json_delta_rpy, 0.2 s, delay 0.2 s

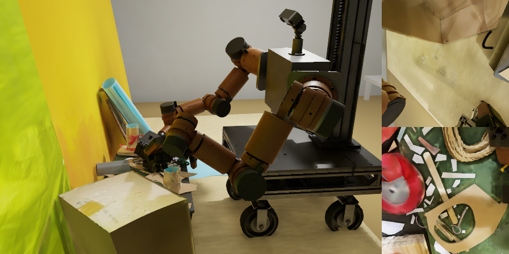R 563 -149 5, 13 0 -99, -86 -49 -11, 12, tips -94 -82 140, -84 -96 138, -55 -105 136, -37 -90 42, -18 -109 36. L 447 224 184, -51 31 -80, 76 -27 -59, 151, tips -95 46 167, -181 205 114, -158 229 110, -37 91 42, -19 109 34. Camera 561 1713 911, -10 -93 -34, -99 10 0

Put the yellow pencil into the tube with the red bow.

{"right": {"position": {"x": 0.0, "y": -0.7, "z": 1.8}, "grip": 0.07}, "left": {"grip": 0.99}}
